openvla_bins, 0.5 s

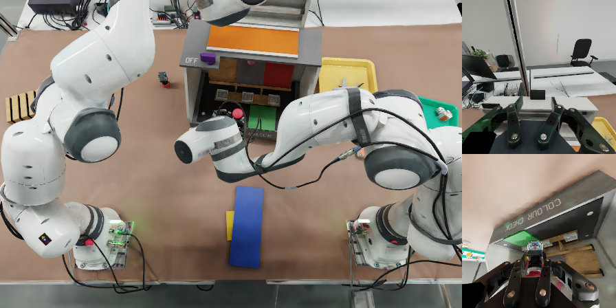R 26 -140 965, 45 -39 80, -81 -57 17, 35. L 88 -538 733, 12 -66 74, 99 11 -6, 66. Camera 1042, -1 -35 -94

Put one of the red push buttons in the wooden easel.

94 86 135 126 112 65 0 128 128 128 128 128 128 199
